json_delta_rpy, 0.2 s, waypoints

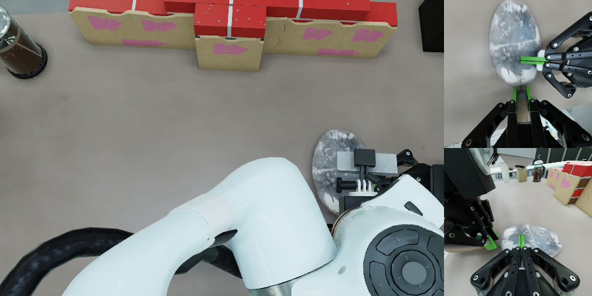R 390 -220 40, 18 91 -37, 98 -20 -2, 0. L 317 -197 36, 12 -19 -97, -9 -98 18, 22. Camera 300 5 650, 27 0 -96, -5 -100 -1

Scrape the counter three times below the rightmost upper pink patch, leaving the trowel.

{"right": {"position": {"x": 4.0, "y": -0.2, "z": -8.0}, "rotation": {"roll": -0.6, "pitch": 0.4, "yaw": 0.3}}, "left": {"position": {"x": 7.9, "y": -2.4, "z": 0.0}, "rotation": {"roll": -0.4, "pitch": -0.3, "yaw": 0.1}, "grip": 0.00}}
